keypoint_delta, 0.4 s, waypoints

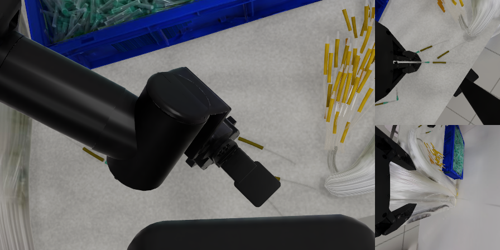R 437 699 103, -26 59 77, 94 -2 34, 103. L -92 852 110, 0 100 0, -71 -1 -70, 5. Camera 866, -17 97 18, 99 17 0

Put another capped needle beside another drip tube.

L504500495505500503498500496
